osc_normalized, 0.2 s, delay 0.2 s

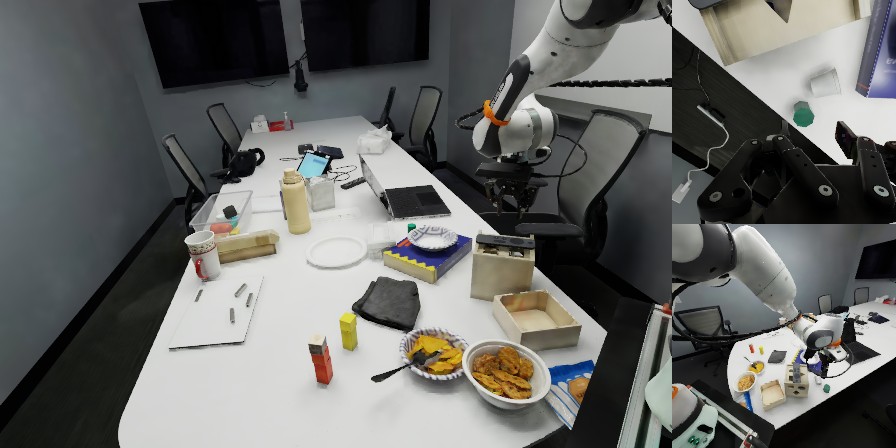R 437 -446 158, -3 -5 -100, 100 -2 -3, 55. Camera 109 562 630, 66 -62 -43, -72 -69 -10

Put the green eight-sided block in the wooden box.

[0.006, -0.010, -0.124, 0.007, -0.028, -0.003, -0.24]
